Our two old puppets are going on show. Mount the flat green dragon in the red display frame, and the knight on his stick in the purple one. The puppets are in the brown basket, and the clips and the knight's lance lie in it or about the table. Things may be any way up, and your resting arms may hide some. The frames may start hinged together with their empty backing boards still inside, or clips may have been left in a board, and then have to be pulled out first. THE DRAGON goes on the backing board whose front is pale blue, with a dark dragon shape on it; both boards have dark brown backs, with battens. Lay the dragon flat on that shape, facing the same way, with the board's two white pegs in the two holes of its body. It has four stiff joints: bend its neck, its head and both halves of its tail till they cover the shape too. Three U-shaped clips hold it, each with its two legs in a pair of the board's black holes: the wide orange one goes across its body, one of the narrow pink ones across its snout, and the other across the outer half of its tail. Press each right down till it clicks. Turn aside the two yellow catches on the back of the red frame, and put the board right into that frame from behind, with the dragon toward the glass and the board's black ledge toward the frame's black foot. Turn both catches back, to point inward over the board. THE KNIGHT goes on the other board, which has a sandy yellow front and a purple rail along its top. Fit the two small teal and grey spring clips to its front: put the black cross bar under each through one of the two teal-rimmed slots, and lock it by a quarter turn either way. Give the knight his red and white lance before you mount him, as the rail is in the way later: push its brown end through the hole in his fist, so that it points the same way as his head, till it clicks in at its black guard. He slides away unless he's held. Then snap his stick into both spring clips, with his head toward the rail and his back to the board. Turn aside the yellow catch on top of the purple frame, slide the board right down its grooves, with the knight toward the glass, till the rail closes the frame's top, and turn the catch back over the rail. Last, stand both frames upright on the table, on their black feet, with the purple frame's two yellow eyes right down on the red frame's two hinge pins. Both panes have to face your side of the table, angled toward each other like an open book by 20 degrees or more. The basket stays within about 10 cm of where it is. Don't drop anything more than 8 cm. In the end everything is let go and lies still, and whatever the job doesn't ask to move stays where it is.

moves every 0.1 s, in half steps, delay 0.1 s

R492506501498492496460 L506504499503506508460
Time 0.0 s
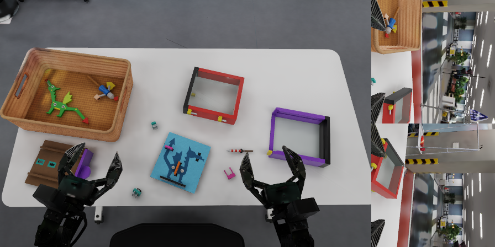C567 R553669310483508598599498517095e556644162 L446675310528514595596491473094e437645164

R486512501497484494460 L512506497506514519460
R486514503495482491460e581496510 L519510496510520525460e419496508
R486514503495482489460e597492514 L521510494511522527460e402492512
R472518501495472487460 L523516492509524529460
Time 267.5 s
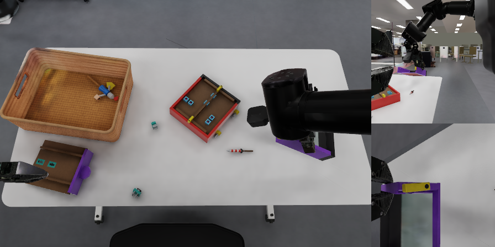C567 R596688312549586484518508598013e590577276 L426646280599514506486599497018e365584221

R500490518509498535490e566472444
R500492516507498535490
R500494516507498535490
R502494516507498535490
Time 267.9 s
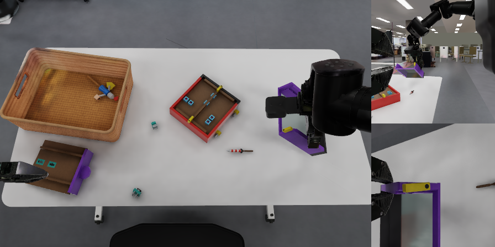C567 R594688315525596489513508599013e604572265 L426646280599514506486599497018e365584221

R502494518508498537490
R504494517506498537490
R504494517507498535490
R502494520507498535490
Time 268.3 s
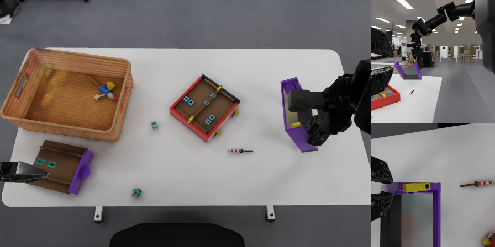C567 R593687317499600493508507599013e614575254 L426646280599514506486599497018e365584221

R500498518507498535490
R502502516506500537490
R503508514506500537490
R504514517505500535490
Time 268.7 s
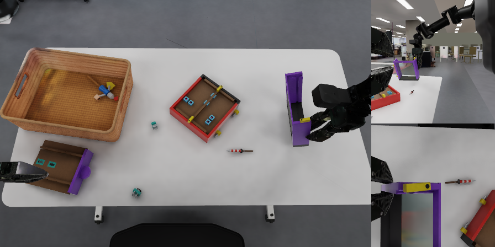C567 R592687321472596497504504600013e618581249 L426646280599514506486599497018e365584221

R505518513503498530490
R505518511504498522490e493544513
R503516510502500518490
R499512508502500516490
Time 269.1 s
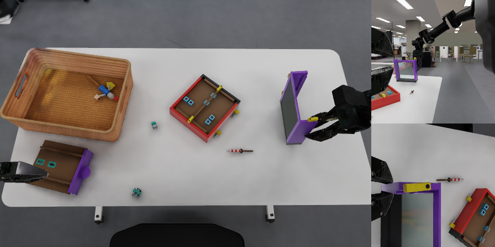C567 R593691323454589499501502600013e617589251 L426646280599514506486599497018e365584221

R499510510503500514490
R499510508503500514490
R499512508503498514490
R499508506501500510490
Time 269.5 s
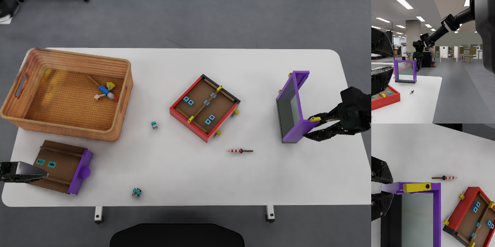C567 R592693324444583500500500600013e615595254 L426646280599514506486599497018e365584221

R499504506
R497496506
R495494506
R495494506
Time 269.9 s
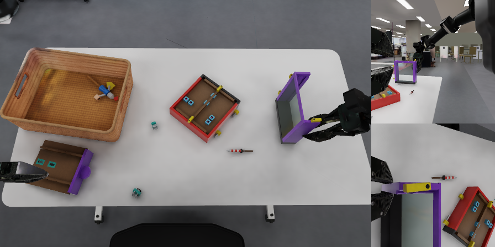C567 R593694324442582500501501600013e613599255 L426646280599514506486599497018e365584221

R495494506
R498496504
hold
hold
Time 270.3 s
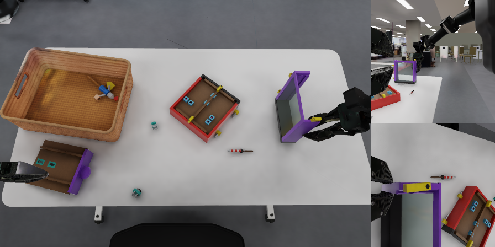C567 R592694325442581500501500600013e613599255 L426646280599514506486599497018e365584221

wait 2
R500506500
R500512500
R502514498
R502514500502500498490
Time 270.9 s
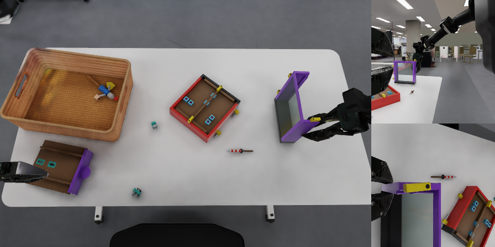C567 R592695325442581500500500600013e613600256 L426646280599514506486599497018e365584221

R502514500
R502512498
R502508498
hold
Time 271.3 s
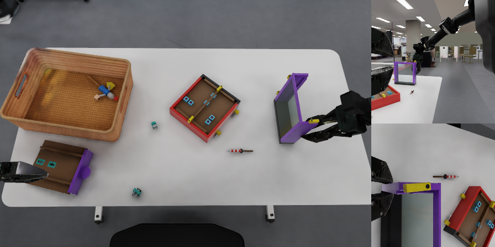C567 R592697325442582501500499600013e612601256 L426646280599514506486599497018e365584221

hold
hold
R502502500500500500519 L496510504495496506518
R502502500500500500519 L489520505489492511518
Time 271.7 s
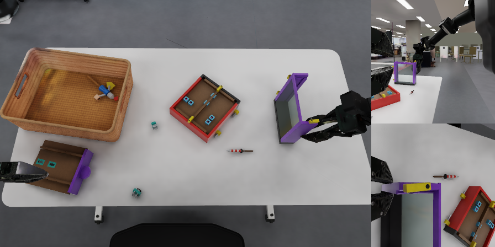C567 R592697325442581501500499600014e612601256 L426646280599515506486599496020e365584221

R512484497500500500517 L483526504484488515515
R524468496500500500507 L481530504482486516506
R534458501 L478538504480482520500
R532458501 L475544506477480524500
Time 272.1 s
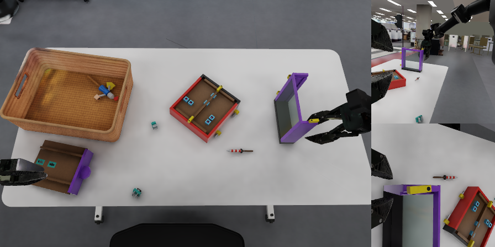C567 R595693324442581501500499600030e613600255 L423652282596526513476596484035e365581221

R520474502 L473546505475480524500
R510490501 L475544506475480524500
L474544503475480524500
L476542504475480524500
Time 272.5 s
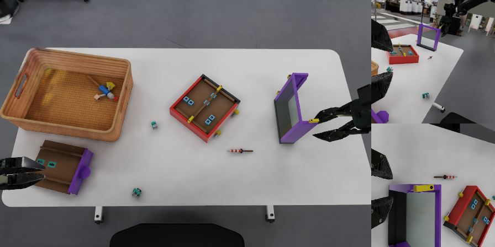C567 R598689325442581501500499600030e614598254 L418661284587545521464586464035e366576221

L478546502475480524500
L478544500475482524500
L478544498475482524500
L478544502477480524500
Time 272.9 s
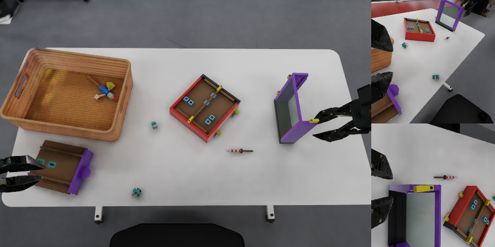C567 R598689325442581501500499600030e614598254 L413670285574563523457571444035e368569223

L478544502476480522500
L478544498476482522500
L478544502477482524500
L480542502475482524500
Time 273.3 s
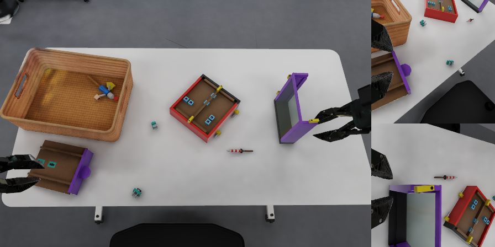C567 R598689325442581501500499600030e614598254 L407679287558579521456552427035e370563227

L482542500476482522500
L482542502475480524500
L482542502475480524500
L484540502478482522500
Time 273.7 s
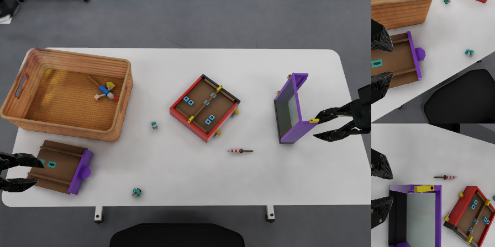C567 R598689325442581501500499600030e614598254 L402688288540590514461531413035e372560232

L492524499487490513500
L494520499489492511500
L486526503486488515500
L490526503487490513500
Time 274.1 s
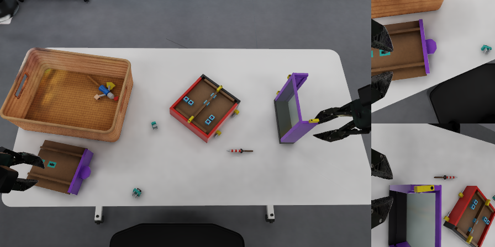C567 R598689325442581501500499600030e614598254 L399693289528596507467516407035e373561236

L498516500491494507500
L498512500493494505500
L496514500491494507500
L494514499491494507500
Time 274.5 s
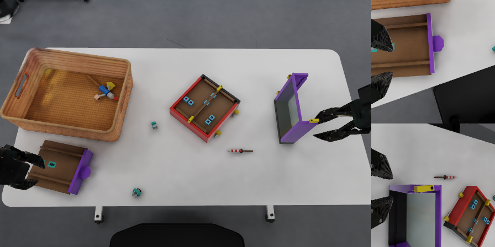C567 R598689325442581501500499600030e614598254 L397697289522598502471508404035e374562239

L498508500496496504500
L494508501495496506500
L492512501493494507500
L494514501493494507500
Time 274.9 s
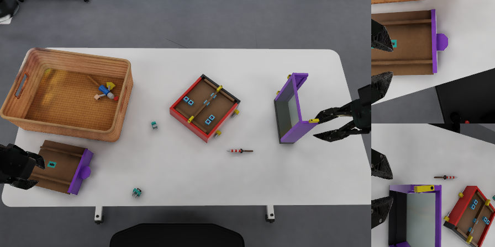C567 R598689325442581501500499600030e614598254 L396699289518598498475503403035e374564242

L496508502496498504500
hold
hold
hold
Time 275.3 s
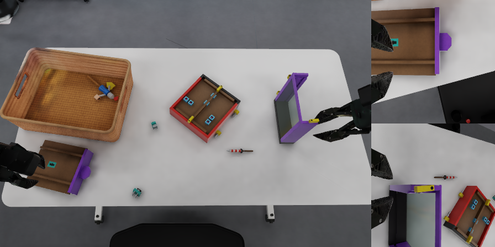C567 R598689325442581501500499600030e614598254 L395700289516599496476500403035e375565244

hold
L506520497500500500493
L510536497500500500493
L511540495500498500494
L504522498
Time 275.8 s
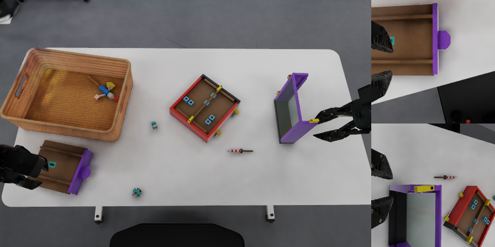C567 R598689325442581501500499600030e614598254 L397704289516599496476500403031e374567245

L504518498
L504520500
L504520498
L502518500
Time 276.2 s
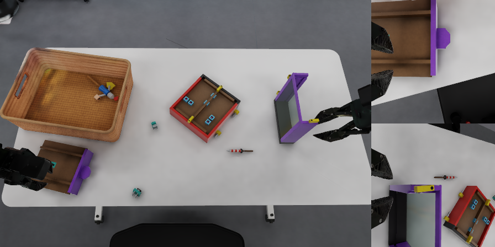C567 R598689325442581501500499600030e614598254 L398708288516599496477500403030e374571247

L502510502
L500510500
L502512500
L500516500
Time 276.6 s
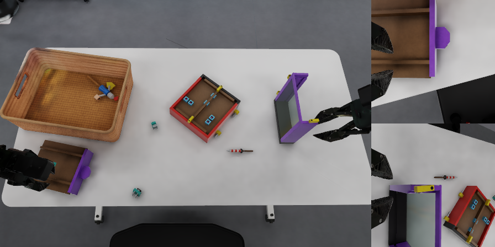C567 R598689325442581501500499600030e614598254 L398711289516599496477500403030e375572248

L500512500
L500506500500500500471
L500502502502500500471
L498500502502500500480
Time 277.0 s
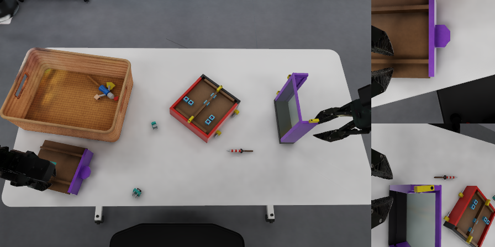C567 R598689325442581501500499600030e614598254 L399713288516599496477500403014e375574249

L498500500500500500495
L500500500500500500495
L500500500500500500494
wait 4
R500470500
R500440500
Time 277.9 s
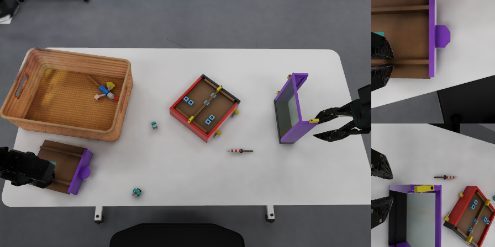C567 R598688324442581501500499600030e614597254 L398713288516599496477500403007e375574248

R498446504
R496448502500498502500
R498440498
R500426504502498502500
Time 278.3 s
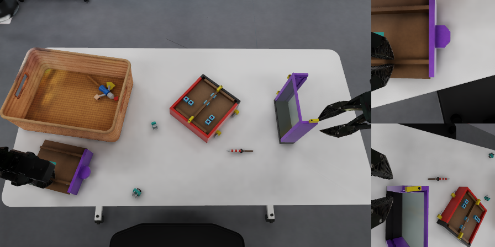C567 R598677324441581500500500600031e617591250 L398713288516599496477500403007e375574248

R496448504
R484434500502496502500 L500472500
R473408493499494506500 L502442498
R452414495503492510500e513486471 L515442491508504497494
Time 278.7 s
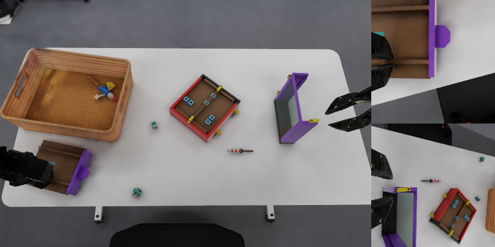C567 R597664324440580499498500600031e620586246 L398709288516599496477500403007e374571247

R439444492503490512500e510498479 L526460481517508494494
R433464485499490512500 L531470467517508494494
R457478490499494508500 L520480478509504495494
R455488489501492508500 L522486478511506495494
